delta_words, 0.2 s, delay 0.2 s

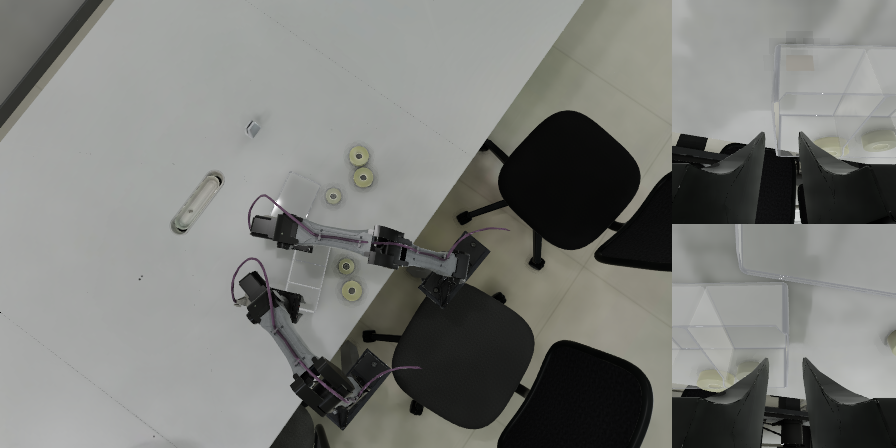R -70 1409 89, 6 100 -1, 22 -1 98, 31. L -107 1409 -107, 14 99 -4, 22 1 98, 30. Camera 1466, 0 100 10, 100 0 0

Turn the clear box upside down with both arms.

R right 8 down 15 near 2 tipright 2 close 1 L left 4 down 13 near 4 tipright 1 close 1
